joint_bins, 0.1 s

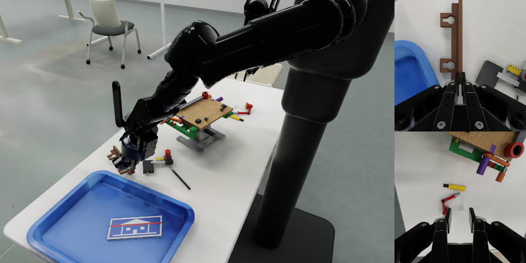R joints 104 -12 -39 106 -91 37 -2, 286 -129 205, 14 -5 -99, 98 13 14, 32. L joints -60 27 30 -46 -107 16 11, 435 362 50, 36 -14 -92, -35 -94 0, 7. Camera -76 807 677, 41 -69 -60, -86 -52 1

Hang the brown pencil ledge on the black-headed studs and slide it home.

128 128 128 128 128 128 128 92 128 128 128 128 128 128 128 0
